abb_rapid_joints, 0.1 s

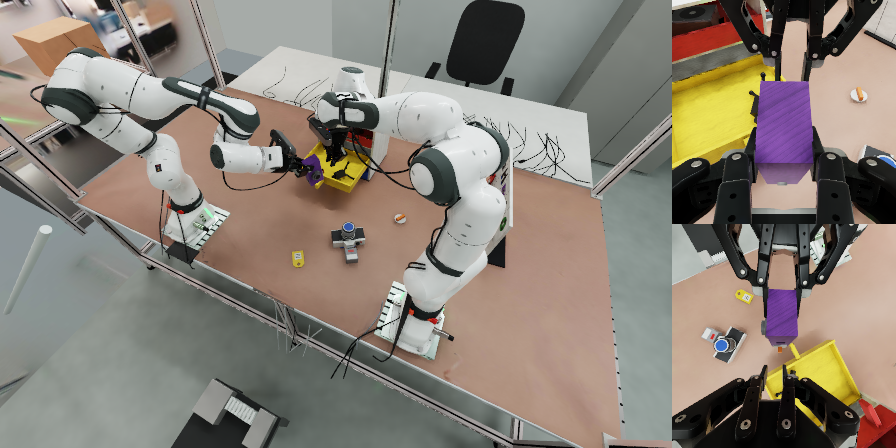R joints 53 3 2 -111 12 117 -100, 305 -19 310, -12 16 -98, 52 85 7, 28. L joints -43 -25 -29 -149 75 154 -106, 225 38 332, 73 -42 -54, -51 -86 -3, 37. Camera -466 -403 1069, 53 25 -81, 43 -90 0
T_ROB_R: MoveAbsJ [53.0,3.4,1.6,-110.5,12.2,117.3,-100.0], vmax, fine, tool0;
T_ROB_R: g_MoveTo 27.5;
T_ROB_L: MoveAbsJ [-42.6,-24.8,-28.7,-149.3,75.3,154.0,-105.7], vmax, fine, tool0;
T_ROB_L: g_MoveTo 37.1;

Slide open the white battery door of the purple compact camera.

T_ROB_R: MoveAbsJ [52.8,6.1,1.8,-107.0,15.6,114.8,-101.5], vmax, fine, tool0;
T_ROB_R: g_MoveTo 27.7;
T_ROB_L: g_MoveTo 0.2;
